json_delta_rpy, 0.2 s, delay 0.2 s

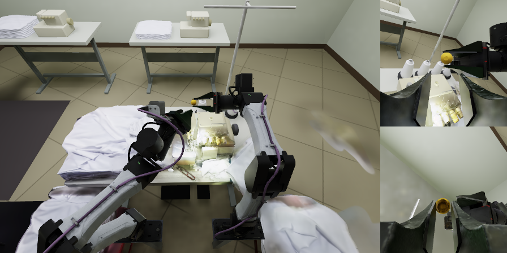R 371 -37 376, 24 94 -25, -71 0 -70, 22. L 315 9 384, 89 -38 24, -45 -79 41, 40. Camera -117 5 829, 63 -3 -77, -2 -100 2

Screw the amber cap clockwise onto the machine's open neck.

{"right": {"position": {"x": 0.1, "y": -0.3, "z": -0.1}, "grip": 0.00}, "left": {"position": {"x": -0.3, "y": -0.7, "z": 0.7}, "rotation": {"roll": -0.1, "pitch": -0.1, "yaw": -0.1}}}
